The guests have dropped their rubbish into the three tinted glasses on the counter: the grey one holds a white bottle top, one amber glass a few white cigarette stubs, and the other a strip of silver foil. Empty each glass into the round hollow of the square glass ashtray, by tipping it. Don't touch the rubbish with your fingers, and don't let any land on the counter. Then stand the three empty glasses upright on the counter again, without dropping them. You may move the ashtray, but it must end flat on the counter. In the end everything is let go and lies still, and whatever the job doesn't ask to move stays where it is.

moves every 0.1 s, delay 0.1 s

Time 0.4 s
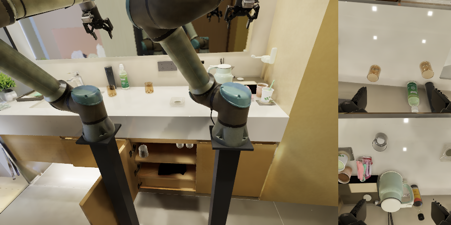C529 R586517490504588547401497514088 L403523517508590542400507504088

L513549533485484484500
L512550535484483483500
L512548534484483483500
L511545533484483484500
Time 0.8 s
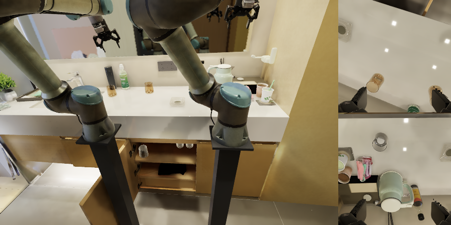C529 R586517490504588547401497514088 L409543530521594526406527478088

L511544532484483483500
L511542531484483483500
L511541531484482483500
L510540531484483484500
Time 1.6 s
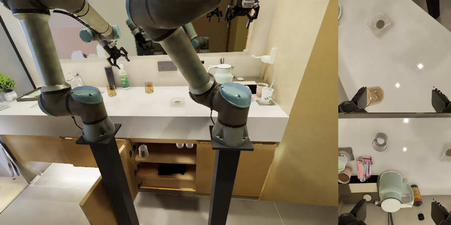C529 R586517490504588547401497514088 L417573553553584504442540429088

L511539532484483484500
L512539533484482483500
L513539534484483483500
L513540535484483483500
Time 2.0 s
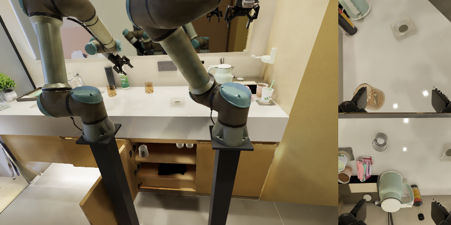C529 R586517490504588547401497514088 L421585564568574501464535413088

L513541536483483484500
L514542538483483484500
L515543540484483483500
L516541539486484484500
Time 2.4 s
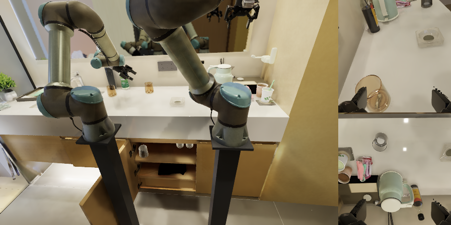C529 R586517490504588547401497514088 L426600577581559503490520403088

L515539536487486486500
L513531530489489490500
L512526525491492492500
L508517517494494495500
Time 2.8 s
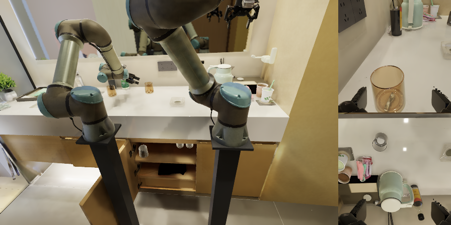C529 R586517490504588547401497514088 L431613590588546510509505400088

L506513512497496496500
L503506505
L502503502
hold
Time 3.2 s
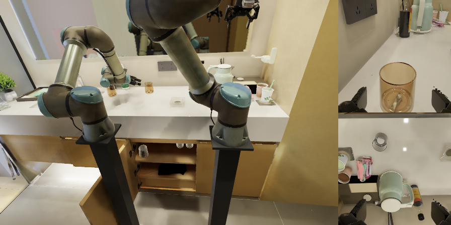C529 R586517490504588547401497514088 L433617594590542512513500401088

hold
L506502501
L512504501
L521508502
L525511501
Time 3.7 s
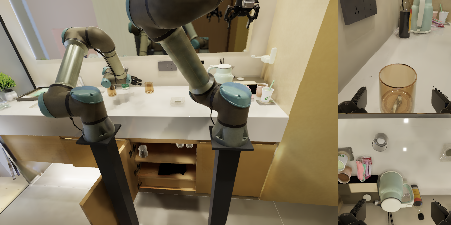C529 R586517490504588547401497514088 L437618594590542512513500401088

L527515502
L525517503
L520517503
L517514503
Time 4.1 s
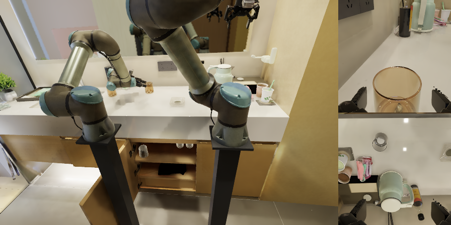C529 R586517490504588547401497514088 L445623595590542512513500401088

L511510502
L509507502
L504504500500500500460
L503503500500500500460
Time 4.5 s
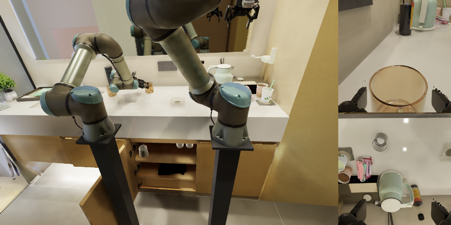C529 R586517490504588547401497514088 L449626595590542512513500401087

L500501500500500500460
L500501500499500500460
L500501500499500500460
L500501500499500500460
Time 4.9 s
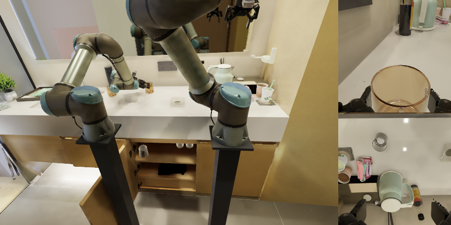C529 R586517490504588547401497514088 L450626595590542512513500401072

hold
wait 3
L499494500
L499486499
L504471492500501508490
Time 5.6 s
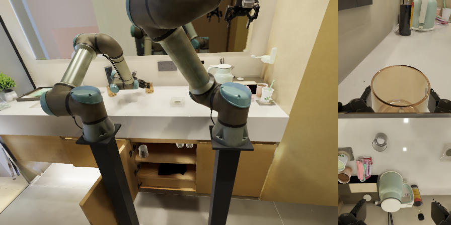C529 R586517490504588547401497514088 L450626595590542511513499401072

L510462485501502515490
L520464470501504523490
L526472461500505525490
L530483454500506527490
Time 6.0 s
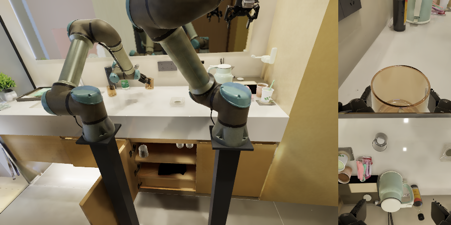C529 R586517490504588547401497514088 L454614588580559509510502401072

L530487455500505528490
L529494456500505528490
L528496457500505528490
L528500457500505528490
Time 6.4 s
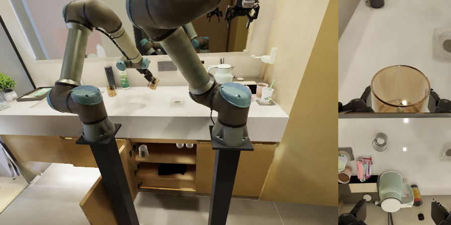C529 R586517490504588547401497514088 L465611572555583504502503400072

L528501456500505528490
L529503455500505528490
L529505455500505527490
L528508457500505525490
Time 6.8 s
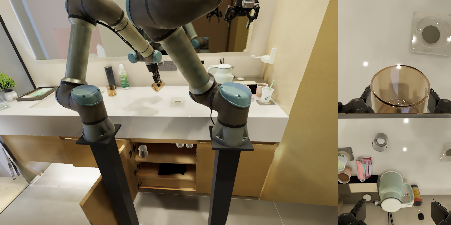C529 R586517490504588547401497514088 L476612555522597501494502400072

L526509460500504522490
L522511468500503518490
L519512474501502514490
L511513484500502509490
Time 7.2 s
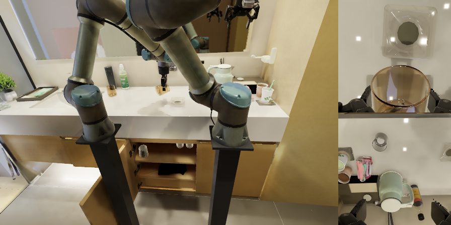C529 R586517490504588547401497514088 L485616542496600501489500401072

L507511490500501506490
L501507497500500503490
L501503499
hold
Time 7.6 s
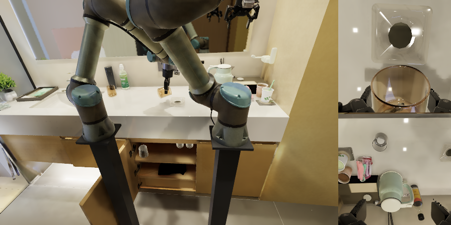C529 R586517490504588547401497514088 L487619538488599501488500401072

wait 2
L501502500501500505490
L502505499501500510490
L506508497502500518490
L508509495502500523490
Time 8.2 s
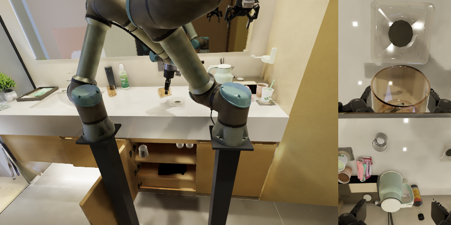C529 R586517490504588547401497514088 L487620538480598502488500401072

L509507495503501525490
L507506496503500523490
L505503498503500520490
L504502499502500518490
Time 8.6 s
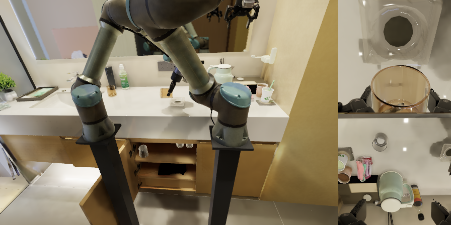C529 R586517490504588547401497514088 L490623536453588506488500401072

L503499500502500516490
L503498500502500516490
L504496500502500515490
L504496500502500516490
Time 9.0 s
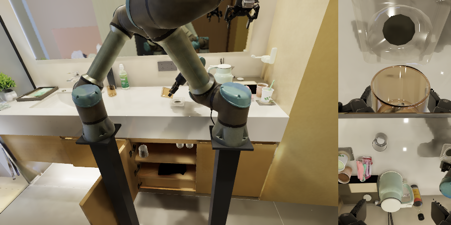C529 R586517490504588547401497514088 L492623536433574508488500401072

L504496500502500515490
L504497500502500516490
L505497499502500515490
L505497499502500516490
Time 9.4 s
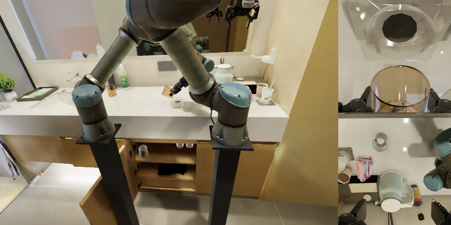C529 R586517490504588547401497514088 L493621536420559510488500401072

L505497499502500515490
L505497500502500516490
L505498500502500515490
L505498500502500516490
